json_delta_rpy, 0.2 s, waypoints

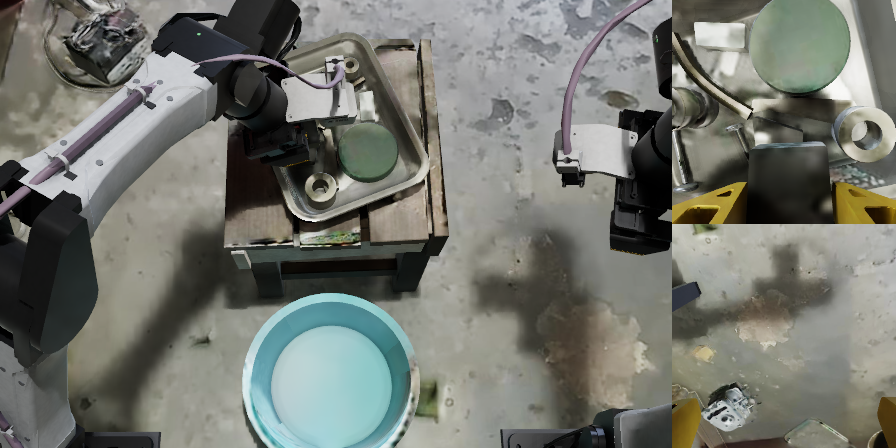R 284 -329 493, -1 -1 -100, 98 -21 -1, 91. L 394 40 433, 13 -35 -93, -99 -14 -8, 38. Camera 16 -4 1201, 32 0 -95, -1 -100 0

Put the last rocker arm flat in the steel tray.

{"right": {"position": {"x": 0.7, "y": -0.2, "z": -0.7}, "rotation": {"roll": 0.2, "pitch": -0.5, "yaw": 0.0}}, "left": {"position": {"x": 41.4, "y": 13.9, "z": 6.7}, "rotation": {"roll": -2.8, "pitch": -0.7, "yaw": 6.7}, "grip": 0.00}}
